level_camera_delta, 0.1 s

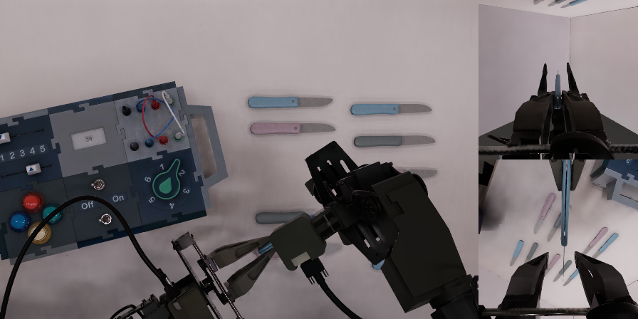R 203 660 -4, 2 100 -4, -53 4 85, 45. L 110 649 -59, 85 0 53, -53 0 85, 8. Camera 844, 11 99 9, 99 -11 0

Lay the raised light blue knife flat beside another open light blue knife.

R481468490508500503502 L500500500467500479492
